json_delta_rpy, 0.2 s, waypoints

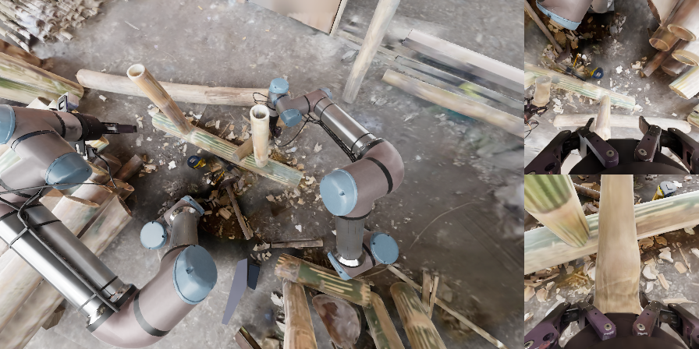R 550 23 72, -19 16 -97, 65 76 -1, 88. L 377 530 406, 47 -3 -88, 1 100 -2, 88. Camera 82 7 969, 25 3 -97, 5 -100 -2

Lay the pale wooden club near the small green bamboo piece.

{"right": {"position": {"x": -0.2, "y": 0.3, "z": -0.2}, "grip": 0.95}}
